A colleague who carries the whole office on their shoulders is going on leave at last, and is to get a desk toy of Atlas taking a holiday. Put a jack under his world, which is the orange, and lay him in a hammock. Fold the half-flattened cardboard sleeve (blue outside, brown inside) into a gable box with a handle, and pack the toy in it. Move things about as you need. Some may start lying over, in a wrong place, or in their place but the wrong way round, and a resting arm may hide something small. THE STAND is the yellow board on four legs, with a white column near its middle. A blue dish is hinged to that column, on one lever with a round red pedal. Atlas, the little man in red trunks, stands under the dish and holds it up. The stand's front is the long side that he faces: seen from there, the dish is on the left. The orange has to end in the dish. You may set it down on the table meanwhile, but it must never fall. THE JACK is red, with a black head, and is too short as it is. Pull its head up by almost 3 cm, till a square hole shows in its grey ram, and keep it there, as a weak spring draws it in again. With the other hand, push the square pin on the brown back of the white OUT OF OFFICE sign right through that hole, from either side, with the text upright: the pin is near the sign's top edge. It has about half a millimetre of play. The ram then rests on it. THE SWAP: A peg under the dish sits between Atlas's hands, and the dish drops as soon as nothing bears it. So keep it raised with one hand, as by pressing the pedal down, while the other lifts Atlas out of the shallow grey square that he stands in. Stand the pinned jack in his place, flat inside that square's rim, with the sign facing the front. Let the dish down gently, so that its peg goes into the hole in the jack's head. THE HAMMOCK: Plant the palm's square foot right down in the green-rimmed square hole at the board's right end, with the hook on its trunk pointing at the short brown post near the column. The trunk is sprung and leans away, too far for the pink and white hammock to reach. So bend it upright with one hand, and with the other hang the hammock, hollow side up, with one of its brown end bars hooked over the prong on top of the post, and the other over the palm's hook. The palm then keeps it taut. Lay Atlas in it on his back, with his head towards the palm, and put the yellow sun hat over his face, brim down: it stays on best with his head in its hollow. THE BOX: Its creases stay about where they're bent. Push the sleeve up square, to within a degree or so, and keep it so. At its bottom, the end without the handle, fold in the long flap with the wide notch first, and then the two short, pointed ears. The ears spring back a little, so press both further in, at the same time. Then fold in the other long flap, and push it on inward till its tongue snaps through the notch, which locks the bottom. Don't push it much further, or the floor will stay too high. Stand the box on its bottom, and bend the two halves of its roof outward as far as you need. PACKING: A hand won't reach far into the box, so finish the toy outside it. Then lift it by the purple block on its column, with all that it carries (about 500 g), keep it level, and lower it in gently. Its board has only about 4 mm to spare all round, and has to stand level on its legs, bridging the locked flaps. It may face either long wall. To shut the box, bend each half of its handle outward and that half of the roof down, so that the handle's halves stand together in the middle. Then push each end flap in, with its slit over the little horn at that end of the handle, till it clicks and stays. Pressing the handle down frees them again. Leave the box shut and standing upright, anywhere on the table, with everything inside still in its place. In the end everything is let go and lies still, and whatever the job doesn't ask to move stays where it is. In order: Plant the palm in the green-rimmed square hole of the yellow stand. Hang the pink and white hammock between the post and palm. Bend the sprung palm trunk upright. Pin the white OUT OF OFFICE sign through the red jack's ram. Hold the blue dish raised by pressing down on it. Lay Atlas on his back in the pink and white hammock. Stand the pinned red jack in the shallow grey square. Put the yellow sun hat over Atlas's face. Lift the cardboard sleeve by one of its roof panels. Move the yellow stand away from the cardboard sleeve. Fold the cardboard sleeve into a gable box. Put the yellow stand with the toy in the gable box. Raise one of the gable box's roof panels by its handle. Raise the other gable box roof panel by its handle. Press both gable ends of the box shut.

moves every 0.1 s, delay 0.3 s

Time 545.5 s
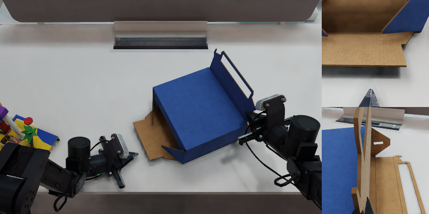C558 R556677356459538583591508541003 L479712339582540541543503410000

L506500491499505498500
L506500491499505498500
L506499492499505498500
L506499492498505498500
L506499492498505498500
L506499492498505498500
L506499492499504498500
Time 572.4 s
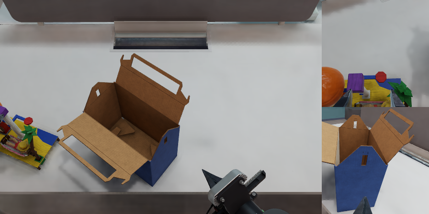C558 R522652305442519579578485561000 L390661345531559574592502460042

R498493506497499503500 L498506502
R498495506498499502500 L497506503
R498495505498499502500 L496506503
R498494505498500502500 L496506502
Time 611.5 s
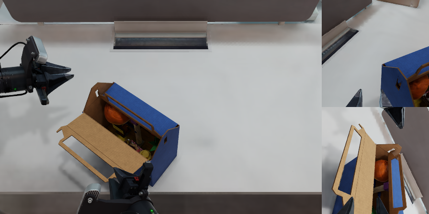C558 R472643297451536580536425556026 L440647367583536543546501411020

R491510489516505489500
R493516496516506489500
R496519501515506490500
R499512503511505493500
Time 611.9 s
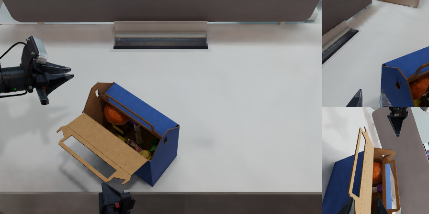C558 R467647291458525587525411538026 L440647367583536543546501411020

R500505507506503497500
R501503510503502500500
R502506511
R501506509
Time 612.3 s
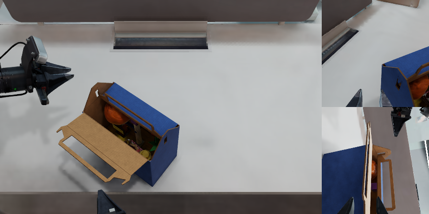C558 R465654291464517592517405525026 L440647367583536543546501411020

R500504508501500499500
R500504507
R500505506
R501505507501501500500
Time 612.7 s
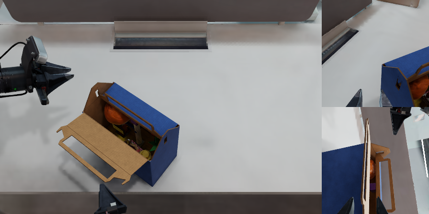C558 R466655295466516593517404523026 L440647367583536543546501411020

R500504505
R500503502
hold
hold
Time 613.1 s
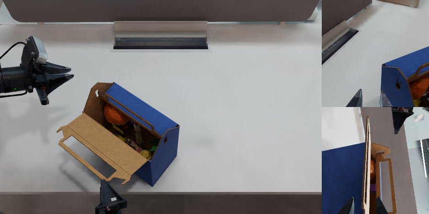C558 R466657298466515593516404521026 L440647367583536543546501411020

hold
R499501506 L500500500500500500480
R497502511 L500500500500500500480
R494502515 L500500500500500500493
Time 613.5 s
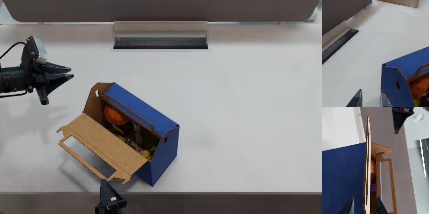C558 R466657298466515593517404521026 L440647367583536543546501411020

R493500516
R495499512
R497499507
R497498502
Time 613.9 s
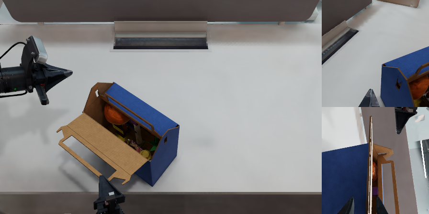C558 R464659303466515593516404521026 L440647367583536543546501411000

R498498501
R499497500500500501474
R499498500499500501474
R499498500499500501488
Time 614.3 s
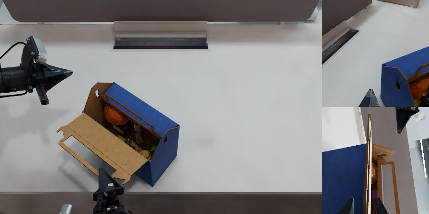C558 R464659305466515593516404521026 L440647367583536543546501411000

hold
hold
hold
R504487504494500504498
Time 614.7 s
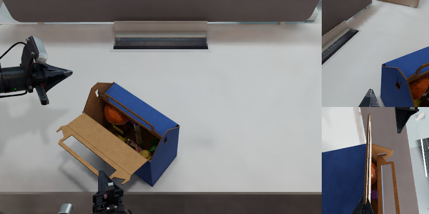C558 R463659305467515593517404522003 L440647367583536543546501411000

R508476509488500509498
R512472513485499512498
R514476515484499513498
R516482517483499513498
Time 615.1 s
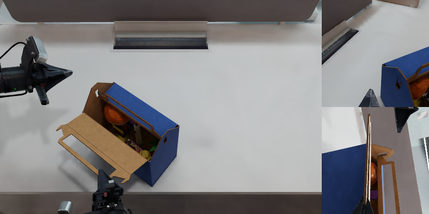C558 R464654307466520592522407528003 L440647367583536543546501411000

R517485519483499513498
R518489521483498513498
R519492522484498513498
R519498522484499513498
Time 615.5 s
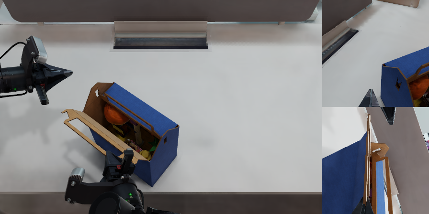C558 R470646315462533586536419547003 L440647367583536543546501411000

R518503522484499513498
R516508521484499513498
R515512520483499513498
R513517517484499513498
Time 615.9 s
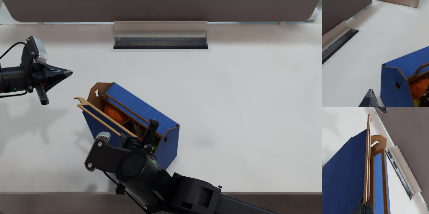C558 R477644323455542579546435561003 L440647367583536543546501411000

R511520514484499513498
R509523510484499513498
R507524509483500513498
R504516504489500508498
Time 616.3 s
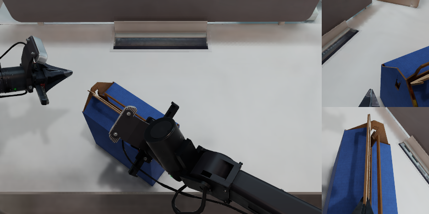C558 R484650333447551567556461573003 L440647367583536543546501411000

R501507500495500503498
R500503500
R500503500
R500503500499500500514
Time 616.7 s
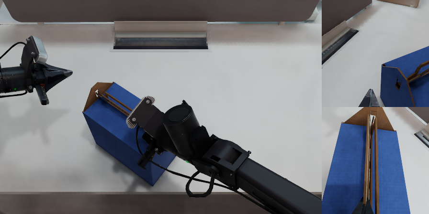C558 R486655335441554560559478578003 L440647367583536543546501411000

R500503500499500500511
R500503500500501500507
R501503500
R501502501
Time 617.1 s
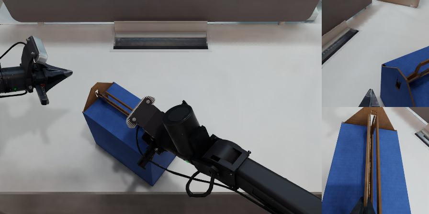C558 R486655335441554559559478578013 L440647367583536543546501411000

hold
R502491499
R503484497
R504481496
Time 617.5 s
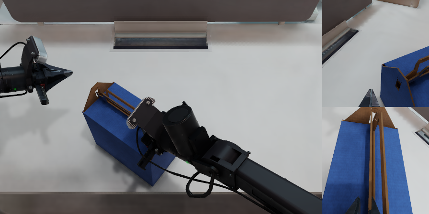C558 R486656335441555559559478578013 L440647367583536543546501411000

R503487497
R503491498
R502491498
R502489498
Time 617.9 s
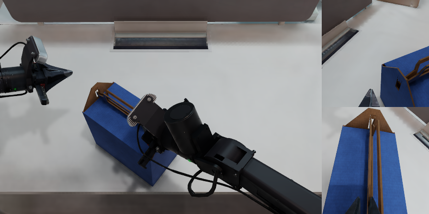C558 R487651334441554560559478578013 L440647367583536543546501411000

R502490498
R503491498
R503490498
R502490498
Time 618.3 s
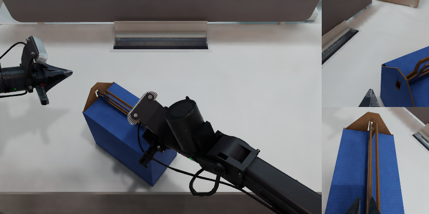C558 R488649334441555560559478578013 L440647367583536543546501411000

R501493499
R501497499
R501498499
R501497500
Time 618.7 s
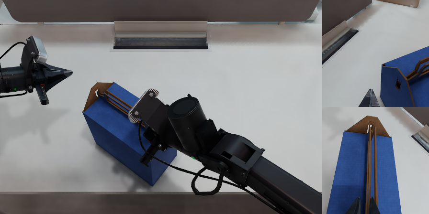C558 R488646333441555560559478578013 L440647367583536543546501411000

R500498500
hold
R500498500
R500497500
R500498500
R500498500
R500498500
hold
R501498500
R501500504496500504515
R501502507491499508515
R499505508488499510508
R499507509487499510500
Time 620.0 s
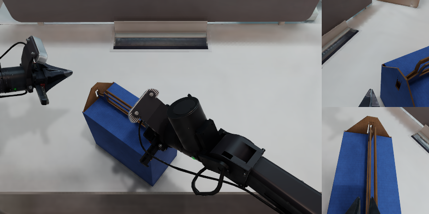C558 R488646333441555559559479578016 L440647367583536543546501411000

R502513502491499507500
R504518495496499504500
R498516499
R490507506
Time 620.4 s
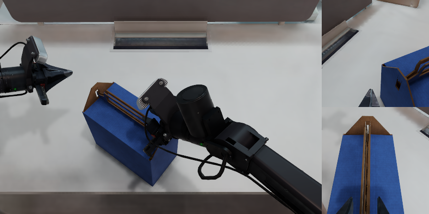C558 R489648337435556552561496579028 L440647367583536543546501411000

R490503507
R492504504
R496500503
R497498502
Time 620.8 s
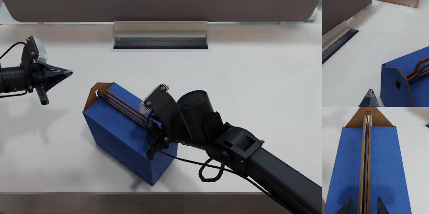C558 R489654337434556550561500579028 L440647367583536543546501411000

R498498501501499500472
R498499501500499500472
R499500501500499500487
R499501500
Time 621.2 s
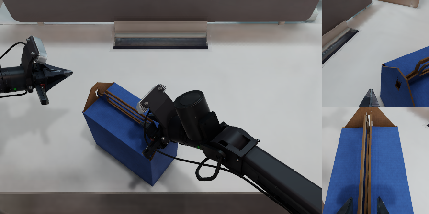C558 R488655337434556550561500580021 L440647367583536543546501411000

hold
hold
R499502500
R499504500
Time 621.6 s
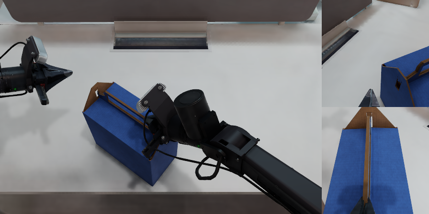C558 R488654338434556550560500580005 L440647367583536543546501411000

R499504500
R499503500
R499502500
R499502500
R499501500500500500520
R499501500500500500520
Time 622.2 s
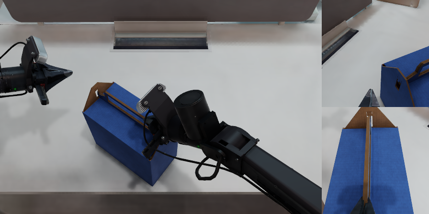C558 R488655337434556550560500580005 L440647367583536543546501411000

R499501500500500500514
hold
hold
hold
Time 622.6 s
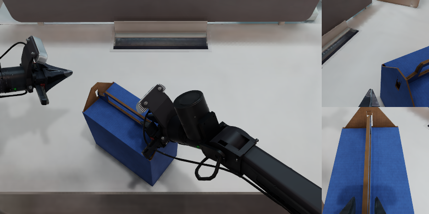C558 R487655338434556550560500580023 L440647367583536543546501411000

hold
R503491498 L506512493500502500500
R505482497 L512524485500504500500
R505480497 L512524486500505500500
R507476495 L517518493502504499500
R508474494 L521516497503504499500
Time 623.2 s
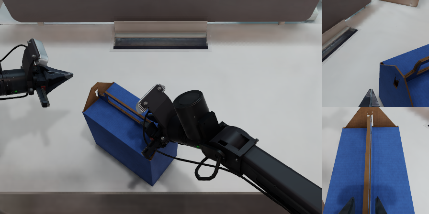C558 R488654337434556550560500580024 L441651364583536542545500411000

R512473484501501501476 L515510500
R515476474502501502476 L506503501
R515480471501502502490
R519494473502504503500
